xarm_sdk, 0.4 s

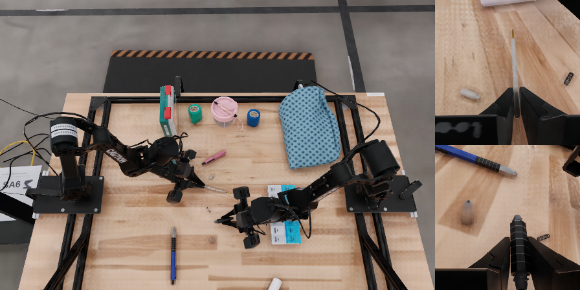R -90 -8 48, -2 85 -53, 94 20 29, 13. L 25 72 35, -24 -82 -52, -96 27 2, 3. Camera -305 5 1044, 43 1 -90, 0 -100 -1
right.set_servo_cartesian([-90.4, -7.9, 48.1, 150.8, -53.0, 126.0])
right.set_gripper_position(140)
left.set_servo_cartesian([25.2, 72.0, 34.7, 178.1, -58.7, -103.8])
left.set_gripper_position(35)

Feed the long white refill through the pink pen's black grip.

right.set_servo_cartesian([-88.7, -37.8, 74.0, 127.9, -44.1, 135.0])
right.set_gripper_position(0)
left.set_servo_cartesian([25.0, 72.0, 34.5, 178.1, -58.7, -103.8])
left.set_gripper_position(0)
